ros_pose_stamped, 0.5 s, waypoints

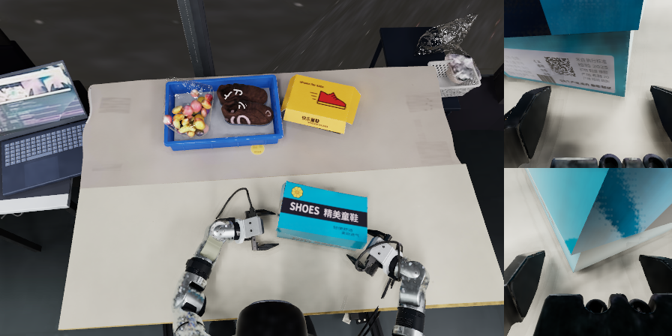R 280 -265 28, 60 57 -56, 77 -61 19, 83. L 330 -28 19, 14 -91 -39, -98 -7 -17, 82. Camera 38 23 1063, 42 1 -91, -2 -100 -2
right_pose: {position: {x: 0.2798, y: -0.2646, z: 0.0278}, orientation: {x: -0.777, y: -0.422, z: -0.450, w: 0.124}}
right_gripper: {position: 0.0825}
left_pose: {position: {x: 0.3300, y: -0.0276, z: 0.0187}, orientation: {x: 0.578, y: -0.602, z: 0.450, w: 0.317}}
left_gripper: {position: 0.0819}

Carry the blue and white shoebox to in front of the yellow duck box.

right_pose: {position: {x: 0.2641, y: -0.2748, z: 0.0333}, orientation: {x: -0.779, y: -0.420, z: -0.451, w: 0.120}}
right_gripper: {position: 0.0831}
left_pose: {position: {x: 0.3278, y: -0.0147, z: 0.0308}, orientation: {x: 0.572, y: -0.606, z: 0.456, w: 0.314}}
left_gripper: {position: 0.0832}
